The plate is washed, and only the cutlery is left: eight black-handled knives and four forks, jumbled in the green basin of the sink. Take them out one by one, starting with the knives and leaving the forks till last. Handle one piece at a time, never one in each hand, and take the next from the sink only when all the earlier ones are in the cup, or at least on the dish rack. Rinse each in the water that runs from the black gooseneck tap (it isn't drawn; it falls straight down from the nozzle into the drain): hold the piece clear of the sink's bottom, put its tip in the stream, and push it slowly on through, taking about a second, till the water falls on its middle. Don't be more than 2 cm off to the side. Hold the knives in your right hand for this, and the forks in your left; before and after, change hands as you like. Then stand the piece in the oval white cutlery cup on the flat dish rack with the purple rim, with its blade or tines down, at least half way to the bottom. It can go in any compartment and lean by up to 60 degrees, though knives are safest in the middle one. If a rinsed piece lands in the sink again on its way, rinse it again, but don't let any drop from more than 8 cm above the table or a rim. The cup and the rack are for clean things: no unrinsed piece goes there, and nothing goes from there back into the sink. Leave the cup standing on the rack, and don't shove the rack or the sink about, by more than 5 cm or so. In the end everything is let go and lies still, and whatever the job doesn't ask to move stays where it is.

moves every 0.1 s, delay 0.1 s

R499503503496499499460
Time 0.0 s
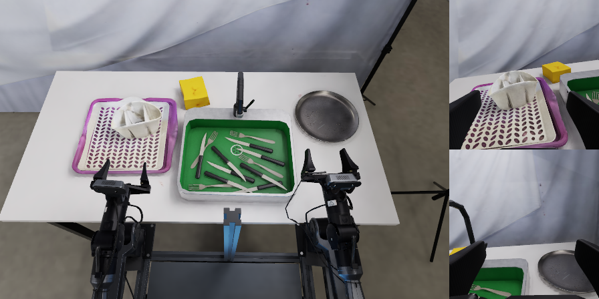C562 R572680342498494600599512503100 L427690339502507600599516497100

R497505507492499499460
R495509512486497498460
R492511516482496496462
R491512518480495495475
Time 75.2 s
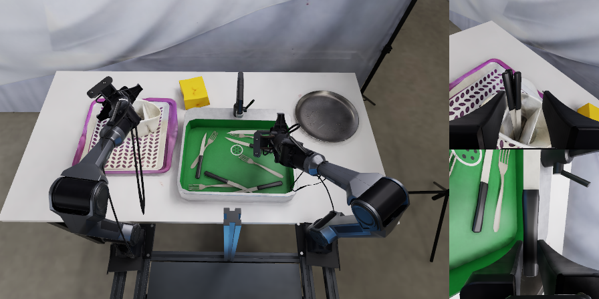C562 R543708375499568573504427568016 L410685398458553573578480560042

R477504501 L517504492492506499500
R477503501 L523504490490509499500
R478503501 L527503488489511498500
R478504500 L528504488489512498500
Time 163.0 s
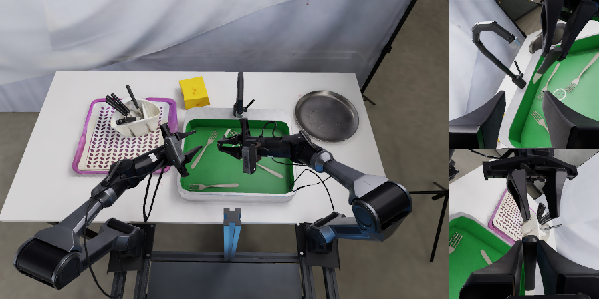C562 R496684349407529522494429570016 L481683353576528559532562429042

R504485482485490504490 L531501480498519501500
R503493491492496502490 L532502482498517501500
R502498499497500501490 L529504491498511500500
R502499503 L525505498499506500500
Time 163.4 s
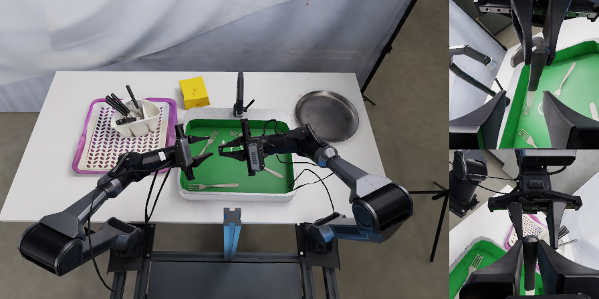C562 R497679342404528507488439578016 L491684347586531541515561422042

R502500503 L520505503
R502500503 L512502504
R501500502 L510502504
L510501503
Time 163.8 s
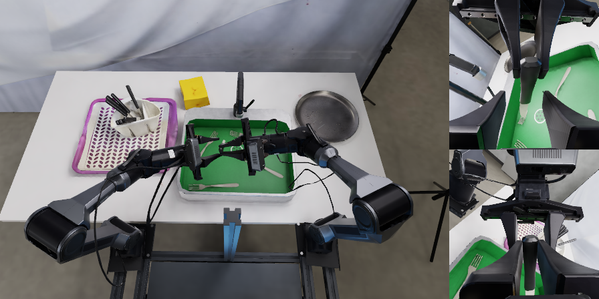C562 R497679343404528508489439579016 L496686348587531539513561422042

L510502503
L509502504
L509502503
L509501503
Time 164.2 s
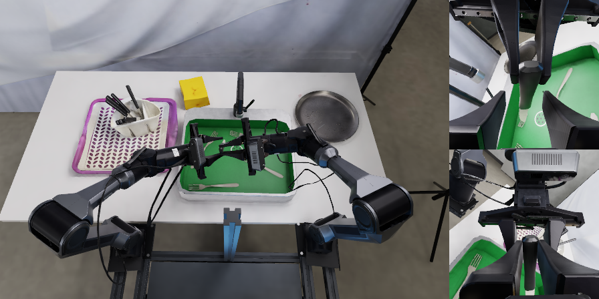C562 R497679343404528508489439579016 L499687349587531539513561422042

L508501502
L505500501
L503500500
L502499500
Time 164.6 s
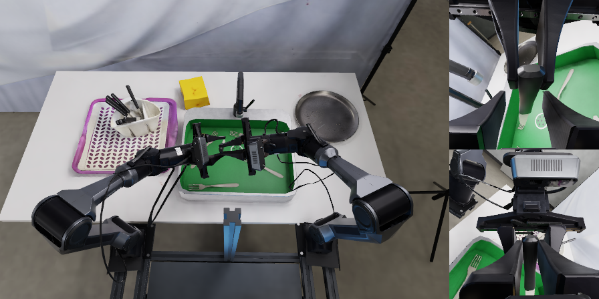C562 R497679343404527508489440579016 L500688350587531539513561422042

L502499500
L502499499
L502499499
hold
hold
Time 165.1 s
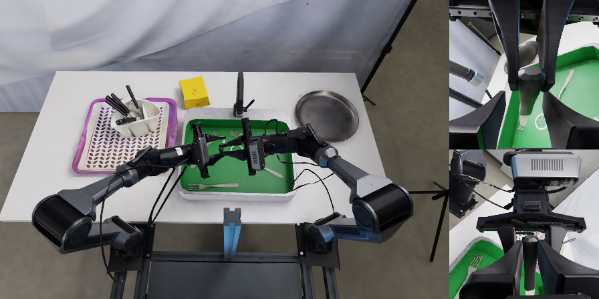C562 R497679343404527508489440579016 L501687350587531539514561422042

hold
hold
L500500500500500500460
L500500500500500500460
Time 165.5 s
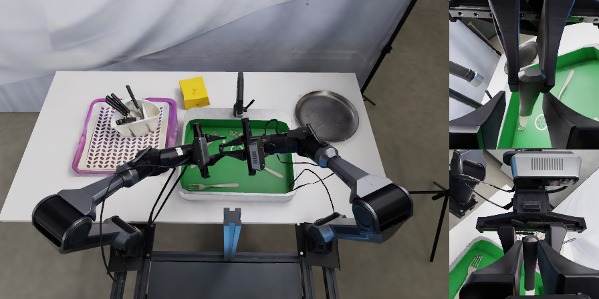C562 R497679343404527508489440579016 L501687350587531539514561422034

L500500500500500500474
L500499501500500500485
L500500501500500500485
L500499501500500500485
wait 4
R500501500500500500525
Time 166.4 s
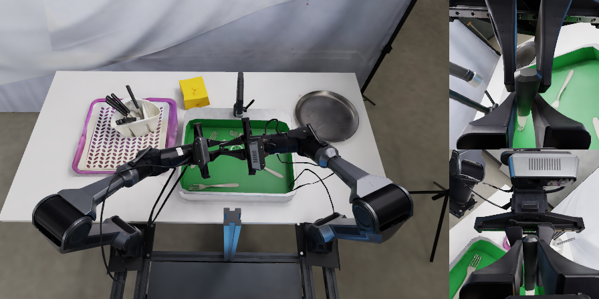C562 R497679343404527508490440579016 L501687350587531539513560422016

R500501500500500500525
R500501500500500500518
L499502499
L499502499
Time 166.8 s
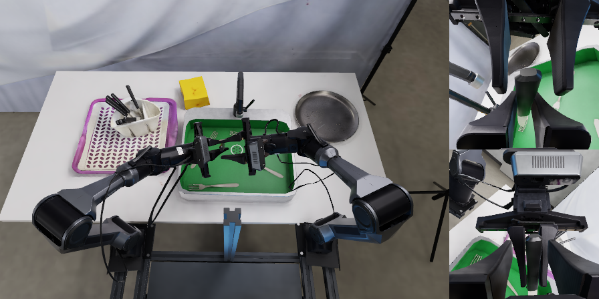C562 R497679343404527508490440579039 L502687350587531539514561422016

L499502499
L499502499
L499502499
hold
R507498500 L492499496
R513496500 L485497493
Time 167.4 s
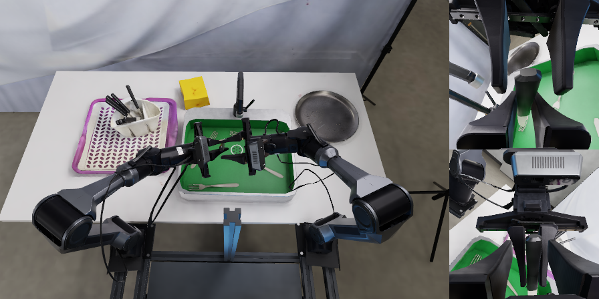C562 R498679343404527508490440579039 L501687350587531539514561422016

R523493499 L477493500500495499490
R531492497 L472490508500490499490
R532493503502505499500 L470491520499484498490
R530496509503511499500 L469493529498480498490
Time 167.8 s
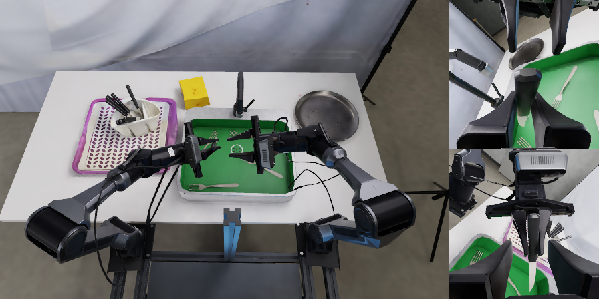C562 R505676344404526509492439579039 L494685351584530544519560423016

R525499516504517500500 L469495534498478499490
R523500520505520500500 L468494536497477498490
R522500525505522501500 L468492537497477497490
R523499527505523501500 L468489537497477496490
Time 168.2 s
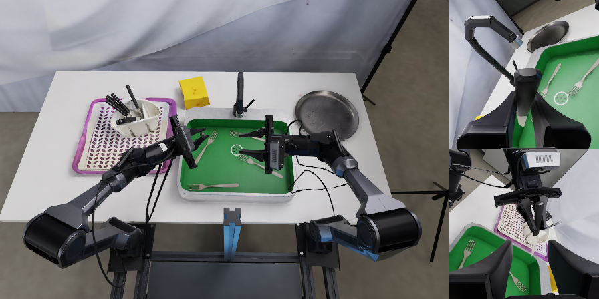C562 R512676347406525525504437578039 L484685361572532561536558427016

R524499527505524502500 L468487537497476495490
R526499527504524502500 L467489536496476495490
R528499526503524502500 L466491535495477495490
R530499525503524502500 L465492534495477495490
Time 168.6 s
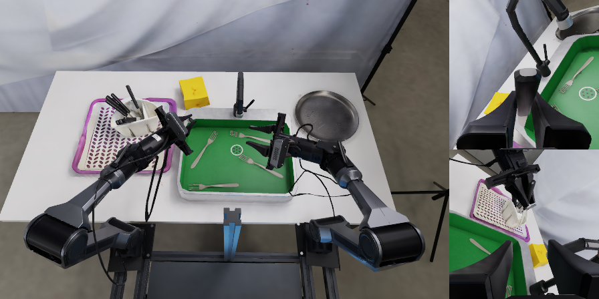C562 R519676355415521548524434571039 L474682373556532576556553437016

R531499523502524502500 L464492533494477495490
R533500523501524502500 L464492532493477494490
R535500522500524502500 L463492530493477493490
R536500520499523502500 L463492529492477492490
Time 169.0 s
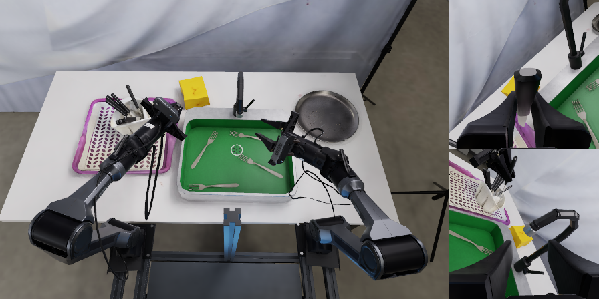C562 R528677361428518567542434562039 L462680383537535586573546450016

R537500518498523503500 L462492527492477491490
R538500517498523504500 L461492526492477491490
R539500515497523504500 L461493525491477490490
R539501514496523504500 L462493524490478490490
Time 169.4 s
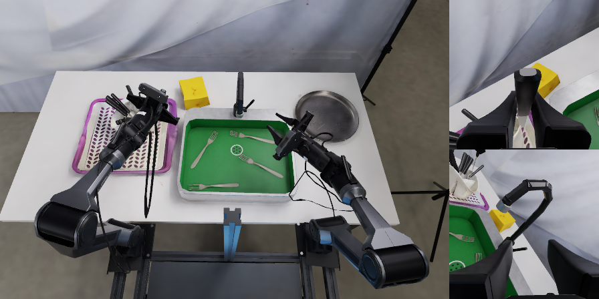C562 R540677367448517584561438550039 L448678393515541590590533470016

R539501512495522505500 L462493522490479490490
R539502510494521505500 L462493521490480489490
R537502507494520506500 L463493520491480488490
R537501506493520507500 L463494519491481488490
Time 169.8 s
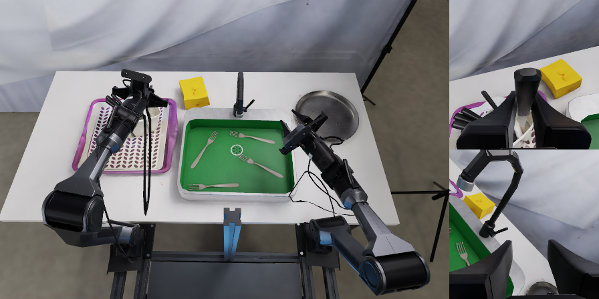C562 R550678370465520592573445540039 L436676400501549587597521488016

R537501504493520507500 L463494518491482487490
R536500503492519508500 L462494517490482486490
R534497502492518509500 L462495517490483485490
R533495501492518509500 L462497516491484485490
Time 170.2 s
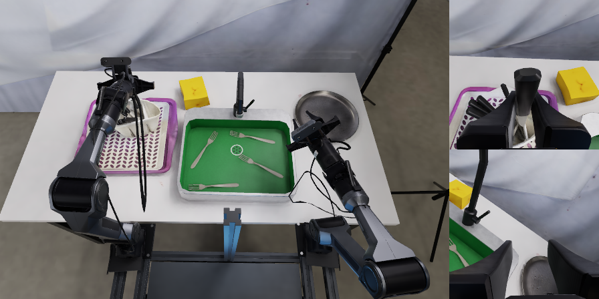C562 R561681371483528595584455528039 L423675406489558581599505509016

R531495500492517511500 L463500515491486485490
R530496498492517512500 L464503515492487485490
R529497497491516512500 L472513512493490487490
R527497495491515512500 L480522508495493490490
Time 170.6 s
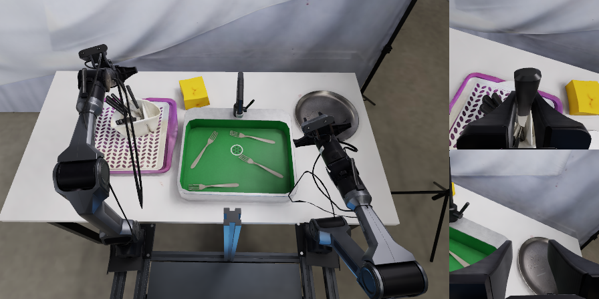C562 R570682371498537593593467515039 L409676412486568572596490528016

R525497494490513512500 L495532502497497494490
R522497493490513512500 L505536498499499497490
R518497492490511512500 L509536496
R516497492491510510500 L510531497
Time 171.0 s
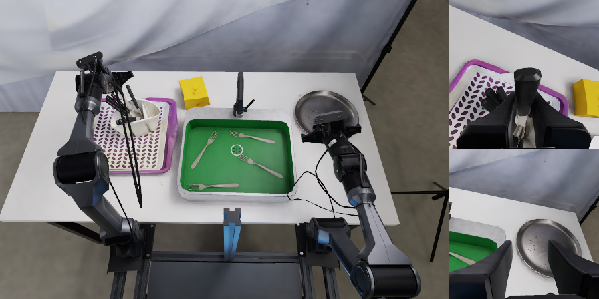C562 R578682368506550586599484502039 L406690411487573567593485534016

R513498493493508509500 L510522498
R508497496496505505500 L508510500503502501490
R507497497496503504500 L507507499
R507497497496503503500 L507507499
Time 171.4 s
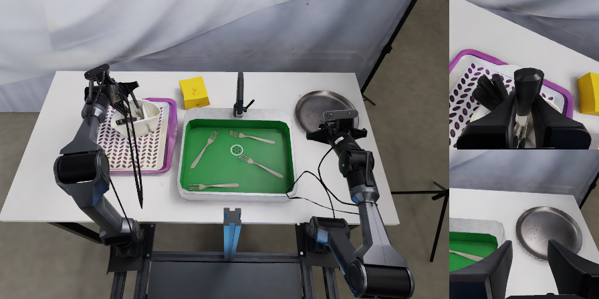C562 R580683366508556583600493496039 L408697411487572568593484534016

R507497497496503503500 L508507499
R505497497497503503500 L508506499
R505497498497503503500 L507505499
R505496498498502502500 L506505499
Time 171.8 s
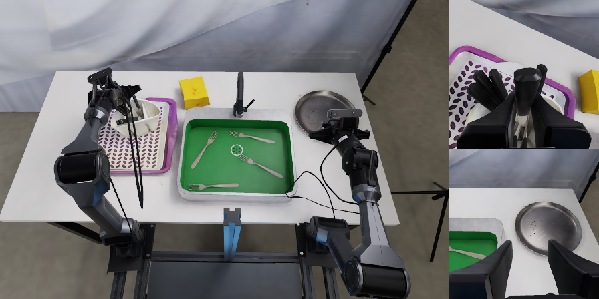C562 R581682365508559580600496493039 L409700410488572569593484534016

R506496498498502502500 L506505499
R505496498498502502500 L506506499
R504496499 L505504499
R503496500 L504502499
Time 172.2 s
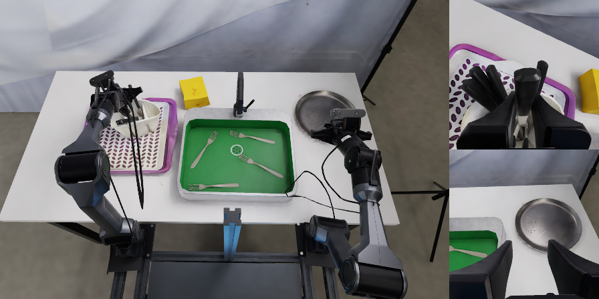C562 R582682364507561579600500491039 L410702410488571569593483534016

R503497501 L503501500
R503497501 L503500500
R503497501 L503500500
R502497501 L503500500
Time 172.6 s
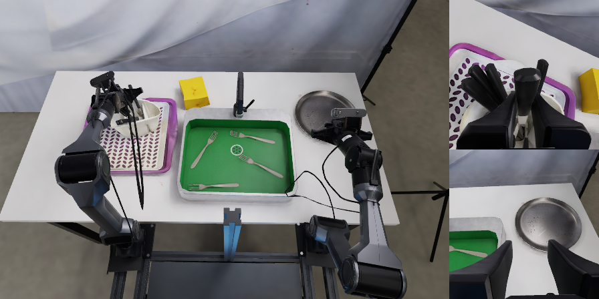C562 R583682364508561579600500490039 L410702410488571569593483534016

R501498500 L503500500
L502500500
hold
hold
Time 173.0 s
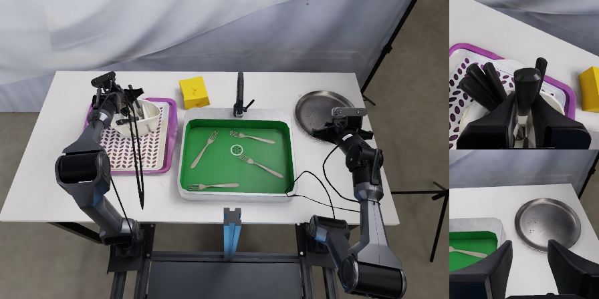C562 R583681364508561579600500490039 L410703410488571569593484533016

hold
L501499500500500500517
L501499500500500500517
L500499500500500500513
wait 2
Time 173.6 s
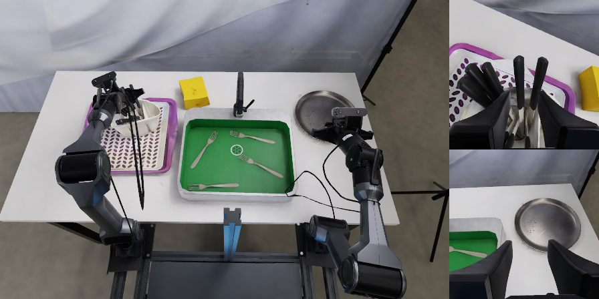C562 R583681364508561579600500490039 L411703410488571569593484532031

hold
hold
hold
L500493496
L500487492
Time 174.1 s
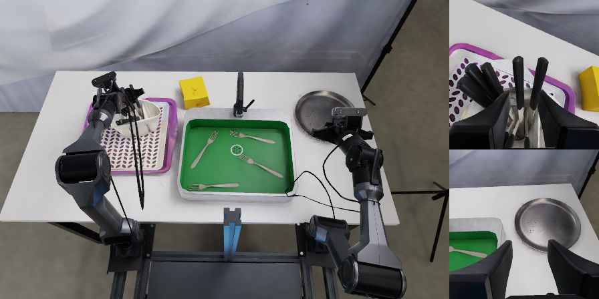C562 R583681364508561579600500490039 L411702410488571569593484532032

L502477485
L503471480
L513479477496503501500
L523489476492507502500
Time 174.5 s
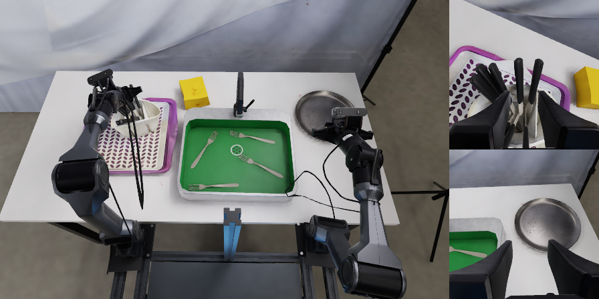C562 R583681364508561579600500490039 L411695405488571570593484532032

L532501478489510503500
L535508479488512504500
L535512481489512504500
L534514482489513504500
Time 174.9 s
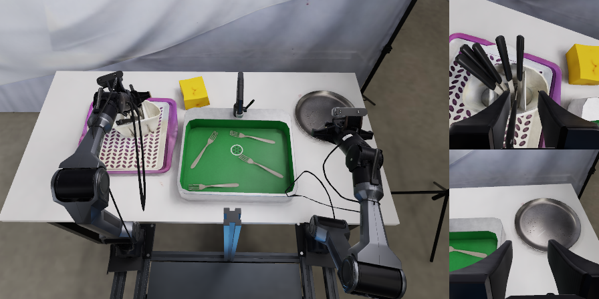C562 R583681364508561579600500490039 L423695397494578562597490522032

L534516481489513505500
L534518480489513505500
L534520479489513505500
L533522479488513505500
